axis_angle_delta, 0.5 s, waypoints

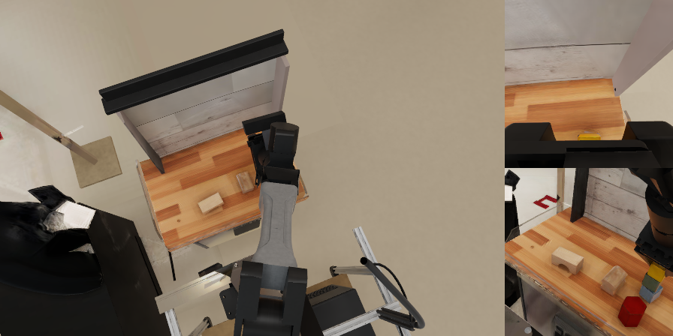R 296 -126 80, 63 -4 -78, -8 -100 -1, 25. Camera 56 1 975, 25 -9 -96, -36 -93 0

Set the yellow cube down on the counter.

position: 5.6 5.3 2.0; rotation: -0.22 -0.79 -0.57 7.8; gripper: 0.0
